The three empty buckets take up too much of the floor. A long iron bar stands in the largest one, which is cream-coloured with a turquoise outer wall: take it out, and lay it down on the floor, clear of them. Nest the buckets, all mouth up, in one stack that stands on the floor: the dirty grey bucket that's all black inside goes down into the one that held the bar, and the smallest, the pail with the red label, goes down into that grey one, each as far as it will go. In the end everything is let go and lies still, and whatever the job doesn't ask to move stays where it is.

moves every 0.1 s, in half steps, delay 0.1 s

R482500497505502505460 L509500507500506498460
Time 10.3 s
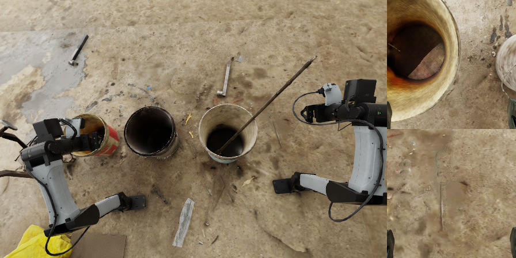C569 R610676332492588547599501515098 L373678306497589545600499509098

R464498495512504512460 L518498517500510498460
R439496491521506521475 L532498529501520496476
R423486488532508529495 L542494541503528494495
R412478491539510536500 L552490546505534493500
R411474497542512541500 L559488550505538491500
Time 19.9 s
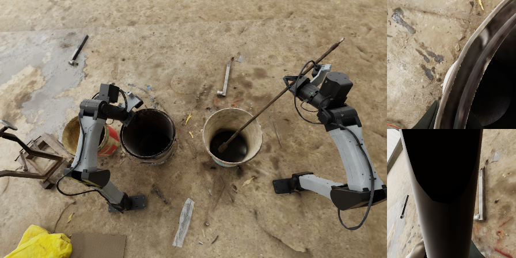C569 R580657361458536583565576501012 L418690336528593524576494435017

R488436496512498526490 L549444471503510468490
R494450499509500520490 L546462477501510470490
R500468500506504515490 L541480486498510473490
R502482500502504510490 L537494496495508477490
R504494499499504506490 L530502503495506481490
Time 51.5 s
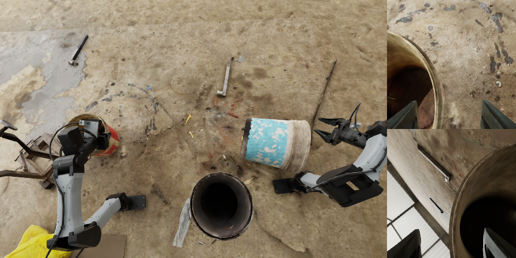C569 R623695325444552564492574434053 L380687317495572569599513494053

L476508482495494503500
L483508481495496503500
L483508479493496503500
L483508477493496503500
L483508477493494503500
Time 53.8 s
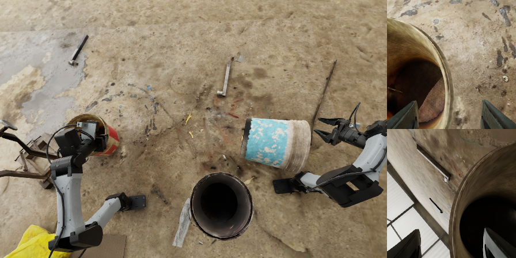C569 R622695325443552564493574434053 L377688314493574567599514495053

R460522520
R464526525495506503500
R467526527496508501500
R473522530498508502500
R479522529498508502500
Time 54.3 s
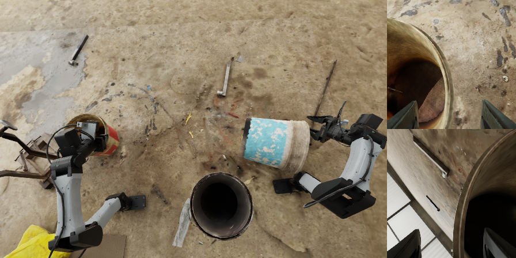C569 R612696328442552563496575434053 L377688314493574567599514495053

R486520528498508502500
R490520523498508500500
R493518519498508500500
R493518517500508500500
R498518514
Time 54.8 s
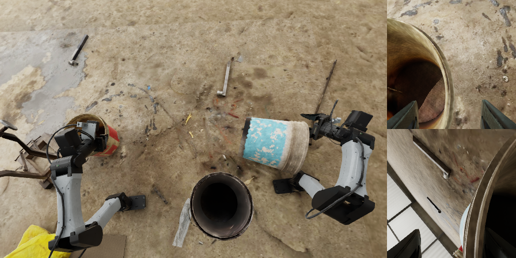C569 R607698332444553564494574433053 L377688314493574567599514495053

R499516508
R499516504498502502471
R498516502498500502471
R498514502498500502485
R498512502
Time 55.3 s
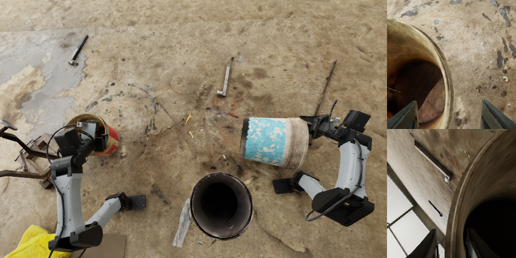C569 R607698333445553565493574433025 L377688315493574567599514495053

R500510502
R500506502
R502504502500500500475
R502502502500498500475
R500504500498500500488
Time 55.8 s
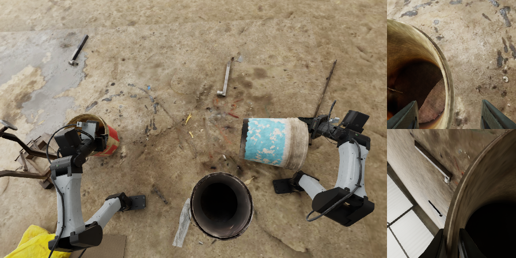C569 R607699333446553565493575434013 L377688315493574567599514495053

R498502500500498502488
R498500500500498502488
hold
hold
R492492497500498498490
R486482496503498494490
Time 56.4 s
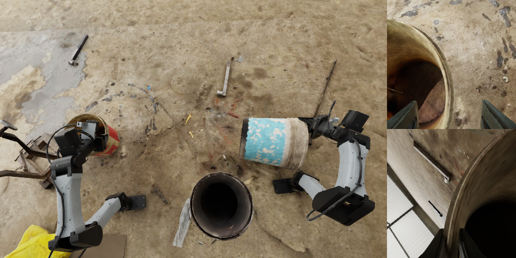C569 R607700334445553565493574433013 L377688315493574567599514495053

R474468496504498486490
R466456495505498483490
R459446492506500477490
R457444491506504475490
R451438488507506471490
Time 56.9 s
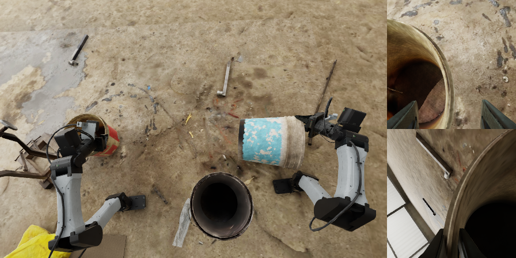C569 R600693333447555565504578438013 L377688315493574567599514495053

R451436488507506471490
R451438490507508471490
R453438493507510471490
R451438492509510469490
R451438492511510469490
